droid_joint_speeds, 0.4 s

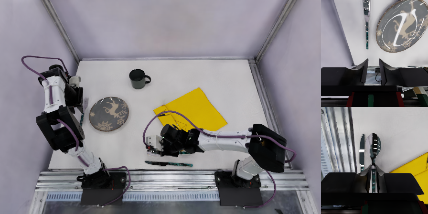R joints 67 89 48 -16 -10 -21, 118 21 49, 5 58 -82, 100 1 6, 14. L joints 24 102 91 -71 3 19, 301 442 142, 15 0 -99, 8 -100 1, 36. Camera -169 26 956, 51 2 -86, 0 -100 -2

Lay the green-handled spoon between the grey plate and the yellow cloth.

[-0.11, 0.32, 0.36, -0.04, 0.29, 0.50, 1.00, 0.00, 0.00, 0.00, 0.00, 0.00, 0.00, 0.59]
